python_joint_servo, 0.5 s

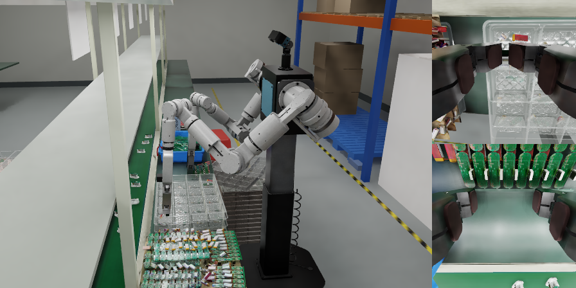R joints 126 -94 63 96 12 -125 33, 458 -345 17, 10 0 -100, 4 100 1, 101. L joints -134 -97 121 -86 -13 125 -37, 582 325 121, 7 8 -99, -1 -100 -8, 15. Camera 518 1776 955, -10 -93 -34, -99 10 0
right.servo_j([2.204, -1.636, 1.107, 1.675, 0.217, -2.179, 0.567])
right.gripper.move(0.101)
left.servo_j([-2.334, -1.696, 2.116, -1.495, -0.230, 2.179, -0.647])
left.gripper.move(0.015)

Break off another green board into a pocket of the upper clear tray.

left.servo_j([-2.369, -1.689, 2.120, -1.498, -0.268, 2.206, -0.671])
left.gripper.move(0.028)
